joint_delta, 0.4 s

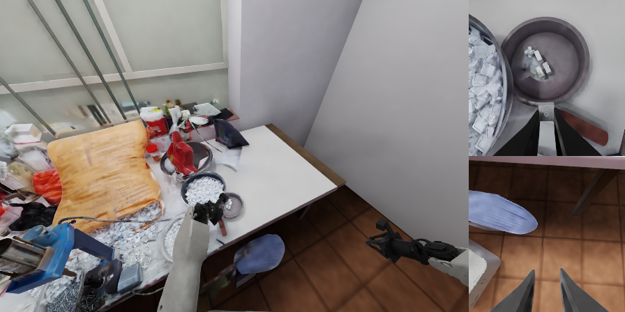R joints 13 -92 38 98 -67 -5 12, 400 -533 110, 47 27 -84, 50 -86 1, 30. L joints -4 2 -2 -100 -50 40 60, 536 151 84, 46 -31 -83, -68 -72 -11, 17. Torso joints -304. Base. Camera 159 58 833, 74 2 -67, 2 -100 -1

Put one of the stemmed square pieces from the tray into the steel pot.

R500500500500500500500501 L542473478551483515470483 B500500500
